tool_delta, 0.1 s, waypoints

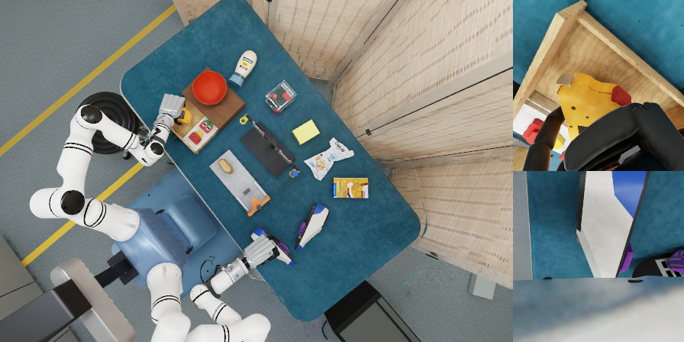R 47 1107 -275, 30 92 -24, 59 1 81, 90, tips -32 50 140, -35 154 137, -30 80 72, -46 83 66, -64 89 60. L -327 1183 285, 32 93 -19, 13 16 98, 66, tips 36 62 138, 39 142 136, 32 81 71, 49 85 65, 65 90 57. Camera 1235, -1 100 4, 100 1 0

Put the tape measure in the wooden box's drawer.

R500500500500499500506t500501500i500499500 L505503513500500500454t500500500i500500500
